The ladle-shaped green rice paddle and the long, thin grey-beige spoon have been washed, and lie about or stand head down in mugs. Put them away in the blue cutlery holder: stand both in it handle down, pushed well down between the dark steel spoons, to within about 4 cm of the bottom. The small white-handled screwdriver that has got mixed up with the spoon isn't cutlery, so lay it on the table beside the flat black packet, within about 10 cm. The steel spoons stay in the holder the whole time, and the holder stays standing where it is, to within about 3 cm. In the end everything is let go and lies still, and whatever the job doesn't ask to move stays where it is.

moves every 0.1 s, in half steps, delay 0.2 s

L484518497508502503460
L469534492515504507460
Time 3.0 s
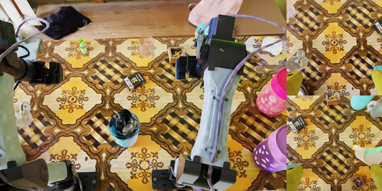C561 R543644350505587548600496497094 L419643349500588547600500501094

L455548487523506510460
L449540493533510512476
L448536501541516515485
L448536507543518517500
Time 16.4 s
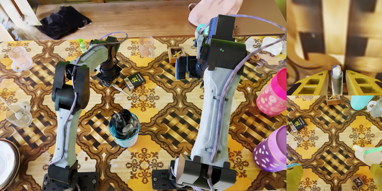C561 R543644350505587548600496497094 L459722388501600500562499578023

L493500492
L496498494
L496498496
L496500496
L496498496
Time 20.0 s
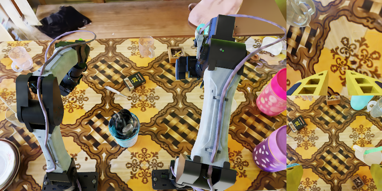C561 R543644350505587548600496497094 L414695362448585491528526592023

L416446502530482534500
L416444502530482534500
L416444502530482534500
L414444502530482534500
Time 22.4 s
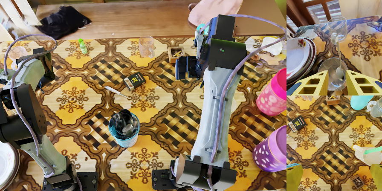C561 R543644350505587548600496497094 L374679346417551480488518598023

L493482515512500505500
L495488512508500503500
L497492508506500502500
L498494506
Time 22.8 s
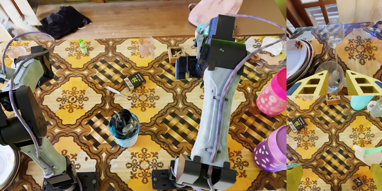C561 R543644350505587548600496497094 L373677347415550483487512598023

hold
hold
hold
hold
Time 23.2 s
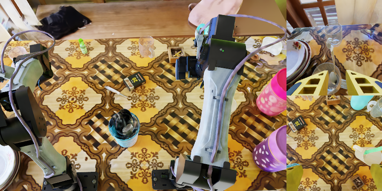C561 R543644350505587548600496497094 L372676349415550484487509599023

hold
L483510493498498498500
L467520486496498496500
L455530481496498494500
L453540481495500492500
L461542491497502492500
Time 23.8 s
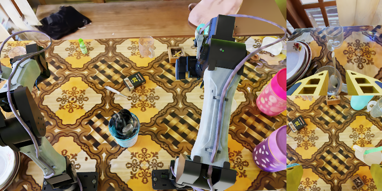C561 R543644350505587548600496497094 L369676347415549482485510598023

L468540498499504492500
L482532505502506494500
L496530506500506494500
L505526508500506494500
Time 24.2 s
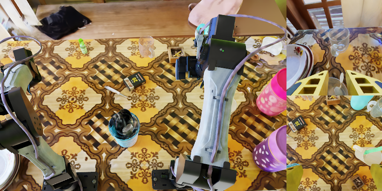C561 R543644350505587548600496497094 L362679344416550479483512598023

L506522506500504494500
L506524504499504492500
L508524503499504492500
L506522502500502494500
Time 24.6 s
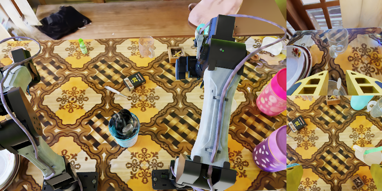C561 R543644350505587548600496497094 L361680344415549480484512598023

L506514502
L502508502500500498476
L502506502500500498476
L500506500500500500492
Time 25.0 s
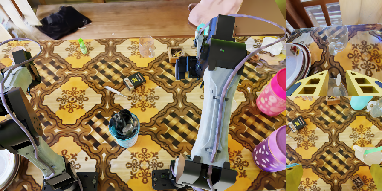C561 R543644350505587548600496497094 L361682344416552481485512598016

L500504500
hold
hold
L500490500
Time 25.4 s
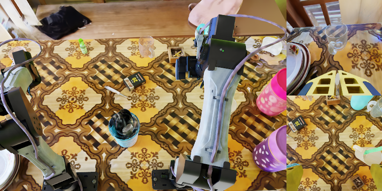C561 R543644350505587548600496497094 L361682344417552481485512598003

L500476500
L500456500
L498436502
L498420502
L498412498
L502408494
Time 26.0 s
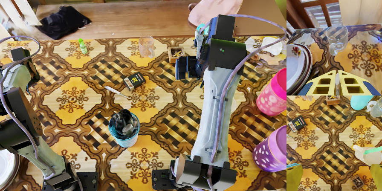C561 R543644350505587548600496497094 L361678345417552481485513598003

L501404492
L503404490
L503406490
L505430488
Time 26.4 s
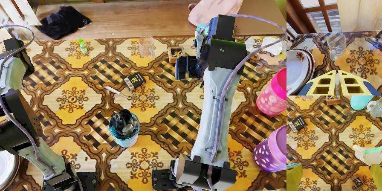C561 R543644350505587548600496497094 L360668346417552481485513598003

L505454486
L505474486
L503476490
L503476492
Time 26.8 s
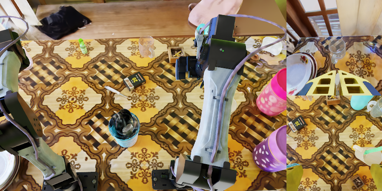C561 R543644350505587548600496497094 L361660346417552481485513598002

L502476494
L502476496
L500478498
L500486498
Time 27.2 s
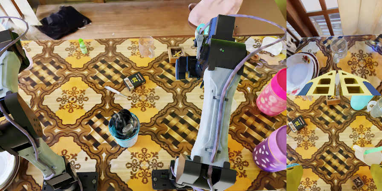C561 R543644350505587548600496497094 L361660345417552480486514598002

L498496500
hold
hold
hold
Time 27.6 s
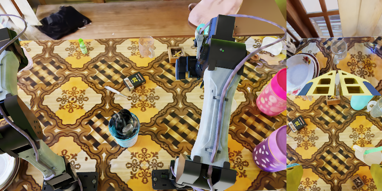C561 R543644350505587548600496497094 L361657345417552481485512598002

R484500505504494506460 L518498507507502487498
R467502510509488511460 L537496512514504477498
R447502518515482517460 L555494518524504464498
R433498521522476523478 L572500521529506456498
R425490523526472526486 L581506519531506450498
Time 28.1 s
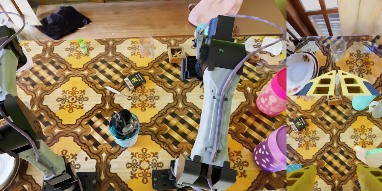C561 R542646351502587549600498499052 L363655345419556484487509599002

R424486525528472528500 L585510516530506446498
R422486529530472528500 L587510516530504444498
R420486529530472530500 L587512518530504444498
R420484529530472530500 L590514520528504442498
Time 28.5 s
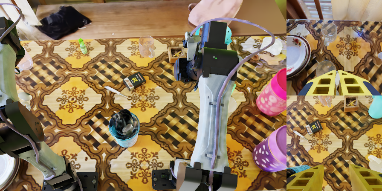C561 R534647353489583555599507509035 L371654348430571494490498600002

R420480531530472530500 L592516520528502440498
R420480529530472530500 L592514522526502440498
R420478529530472530500 L594514524526502440498
R422476527530472532500 L596512524526502440498
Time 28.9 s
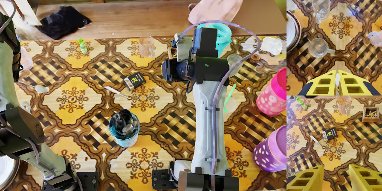C561 R521648357470573561595518525035 L382655351452587508490485598002

R422474527532470532500 L596510526526502438498
R422472527532470532500 L596508526524502438498
R420470525532470532500 L596510526522502436498
R420468525532470532500 L594510526522500436498
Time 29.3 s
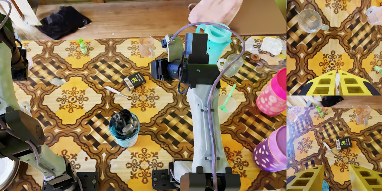C561 R510649361453562563588527539035 L393658354476595519485477596002

R421468523532470532500 L594512524520500435498
R421468523532470532500 L596516524518500435498
R422470525532470532500 L594516528516502435498
R424472525532470530500 L592516530516502433498
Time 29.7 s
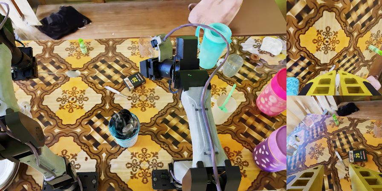C561 R499649365437547562578533553035 L405659357501596528480473594002

R426474525530470530500 L592514530516502433498
R435470520528474526500 L592514530514502433498
R445470516526478524500 L592510530514500433498
R464470508521484519500 L590506530514502433498
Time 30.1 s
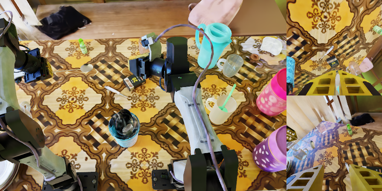C561 R488649368425532557566536566035 L417663360528591532473475593002

R478474501515490513500 L590506528511502431498
R488478499511494507500 L594506530511504431498
R492486497506494504500 L594506528509506431498
R492492497504494504500 L572500523508504445498
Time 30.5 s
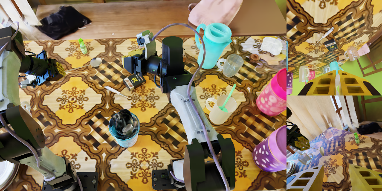C561 R483647370419521555559535573035 L427667363551579535467480592002

R492494495502494504500 L562500522507504449498
R494496496 L555502520505504454498
R496500498 L557510516501506454498
R498504498 L553510514499506458498
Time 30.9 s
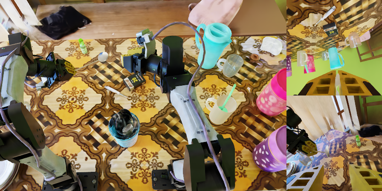C561 R483645370418519554557534575035 L437669366566565537464484592002

R500506500 L545510513497506462498
R500504500 L539512511498506464498
L535512510496504466498
L534514506494504466498
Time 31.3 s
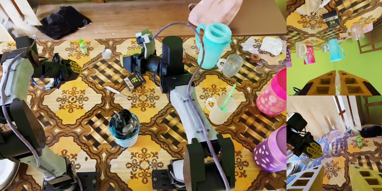C561 R482645370417518553556534575035 L442670367575555537464486592002

L534514506494504468498
L532512506494506470498
L526510504494504474498
L520508501495504478498
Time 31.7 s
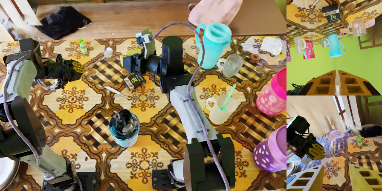C561 R482645370417518553556535575035 L445671368579549536464489593002

L518508499495504480498
L518506497493504482498
L518508497493504482498
L516508497493504484498
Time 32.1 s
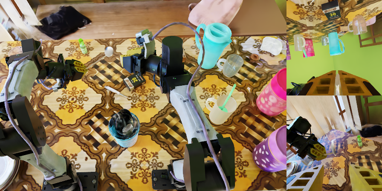C561 R482645370417518553556535575035 L446672369580547536464489593002

L510504497495502488498
L506498498499502492498
L502496498
hold
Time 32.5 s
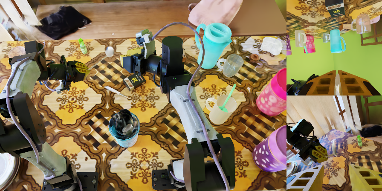C561 R482645370417518553556535575035 L448673369584543534465495594002

hold
hold
hold
R482498507502496500500
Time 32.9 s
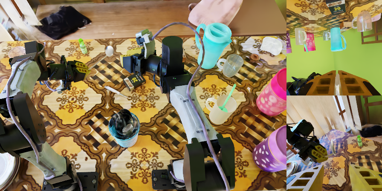C561 R482645370417518553556535575035 L449672369585541533465495594002

R463498515506492500500
R449498523506492500500
R448486532510496501500
R452476533514500503500
R456474535514502503500
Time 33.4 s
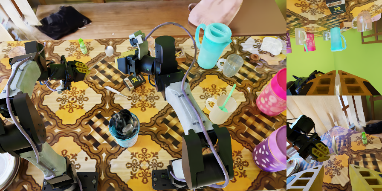C561 R476649371415521548552537577035 L449672369585541533465495594002

R474472528514504503500
R490472523512506503500
R501470516512506503500
R503470512510504503500
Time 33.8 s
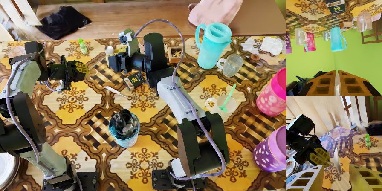C561 R469650374414521547551535578035 L449672369585541533466494594002

R501472510510502503500
R501472510510502503500
R501476508508502503500
R502486506
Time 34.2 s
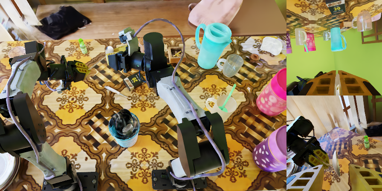C561 R469649375415519548552534578035 L449672369585541533466494594002

R502496502502502500465
R502500502500502500465
R502500500500500500485
R502500500500500500494
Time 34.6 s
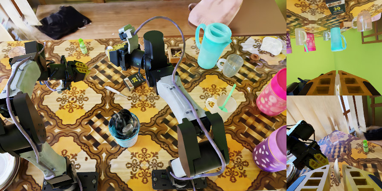C561 R469646376415517549552532579011 L449672369585541533466494594002

R502500500500500500494
R500500498500500500494
L500500500498498502524
L500500500498498502524
L500500500498498502517
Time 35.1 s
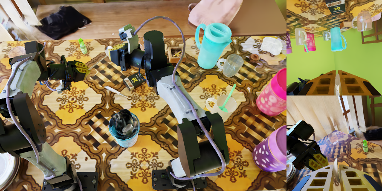C561 R469646376415517550552532579007 L449672369585541533466494594005

hold
hold
hold
L481486491
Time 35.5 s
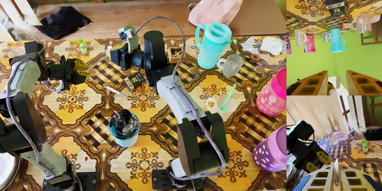C561 R469646376415517550552532579006 L448673369584542534465495594025

L463476484
L446468470502504502500
L433464462504506504500
R503490482503498492494 L454490439501514508500
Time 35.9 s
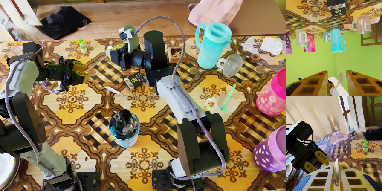C561 R469646376415517550552532579006 L447673368584543533465496594025

R505478462505496484495 L479516419497520512500
R510464441510494473495 L500534408493526518500
R511450427514492467495 L508542403493526522500
R511456419513490461495 L508542405496528528500
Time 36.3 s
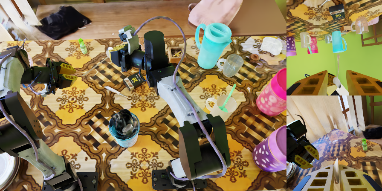C561 R470645374415520550553530579006 L437671361583547531468493594025

R512474417509492457495 L508540407500528530500
R516496417505492454495 L511548427500532536500
R518508415503492452495 L516558439499536540500
R520512412503492450495 L520564465501538542500
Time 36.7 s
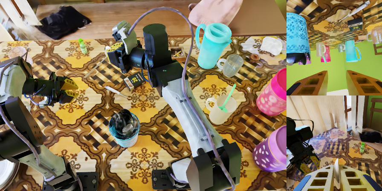C561 R471632363417526549553512584006 L438678348579558520480494598025

R522510408505492450495 L523568482503540544500
R524512406506492447495 L523566509505538546500
R528516408508492447495 L522566527507536546500
R532524408508494447495 L521566547505532542500
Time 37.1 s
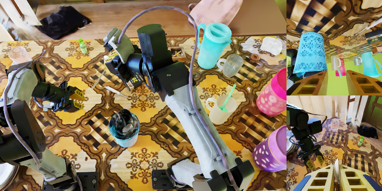C561 R472629352421538548551498586006 L442687342571570506497494600025

R534530410508494445495 L518566561503528540500
R536534411508496445495 L515554577505524538500
R536534415510498445495 L516544585508522534500
R537534431511500451495 L516536587508520530500
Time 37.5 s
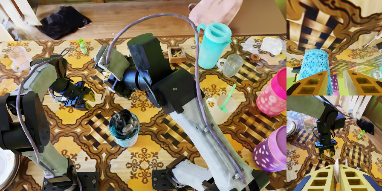C561 R473628337427550547544481588006 L448697346556583494519495598025

R540532445509502455495 L516532585506516528500
R536526474506506468495 L516530583504516526500
R529520490503506478495 L517528577504514524500
R522516499501506486495 L510520553501510518500
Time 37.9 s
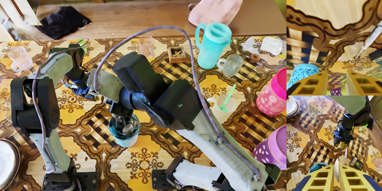C561 R475630323437562547533466588006 L452703361541591491532495594025

R516510499499504490495 L507518540497510516500
R512508495497502492495 L504516532497508514500
R510508493498500494495 L506516534497510514500
R506506494 L508516526495510512500
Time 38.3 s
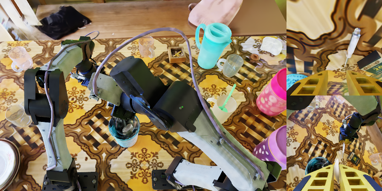C561 R477631323442564550533463587006 L455706370534594492538494593025

R502504496 L503514514495508510500
L503512510495506508500
L501510508495506508500
L503510512497508508500
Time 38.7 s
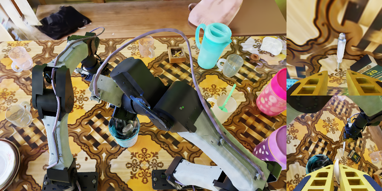C561 R478632322444566549532463587006 L457707377530595492541495591025

L505512514497508508500
L505514510495508508500
L503514510495508508500
L500512504494506506500
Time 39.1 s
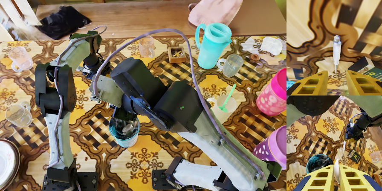C561 R478632322444566549532463587006 L457708379528596491542496591025

L498508498494506504500
L498506494496506504500
L498506496496506504500
L498506496496504504500
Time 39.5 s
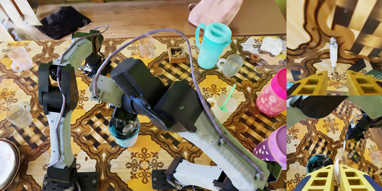C561 R478632322444566549532463587006 L458709381527596491543497590025

L498506496496504504500
L500506496496504502500
L500506498
hold
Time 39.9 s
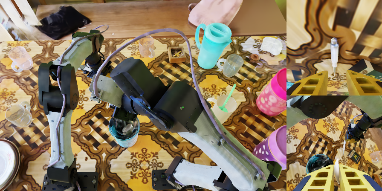C561 R478632322444566549532463587006 L457709380526596490543498590025

hold
hold
hold
hold
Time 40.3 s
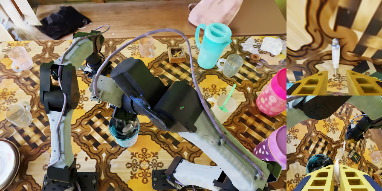C561 R478632322444566549532463587006 L457710380525596488544500590025

R496518500500500498495
R490538499500500496495
R490562499500500494495
R492576501502502494495
R494576504
R492570505504504500495
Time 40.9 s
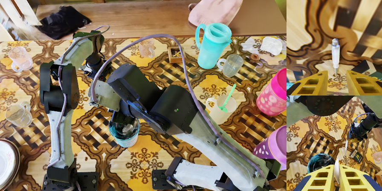C561 R477639321445569548529462588006 L457710380525596488545499589025

R490566507506504500495
R488568507506504500495
R490570507506504500495 L504518498
R492570507504504502495 L506538496500502502500
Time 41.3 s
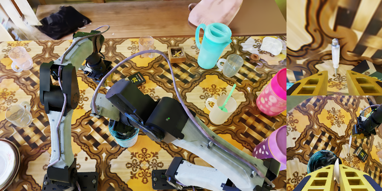C561 R476651320448570548528461588006 L457710380525596488545499589025

R490568507504504502495 L508558493
R490568507504504502495 L509570489
R490562507504502502495 L506568494
R492556507504504502495 L504560498
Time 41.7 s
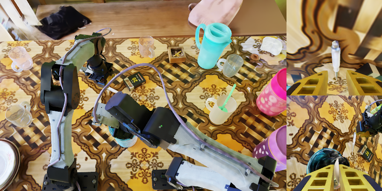C561 R476663320450571549527459587006 L458714379525596488546500589025

R492546505506504504495 L502538504
R492544505506502504495 L500524504
R496530504 L500514502
R498516506 L500512498
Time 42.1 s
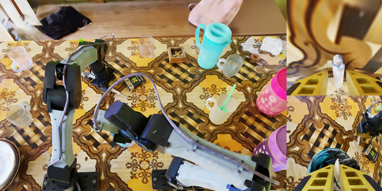C561 R475672320451572549526458587006 L459721378524596487546500589025

R500504506 L500512494
R502504504 L498512494
R504508502 L498510494
R506508502 L498506496
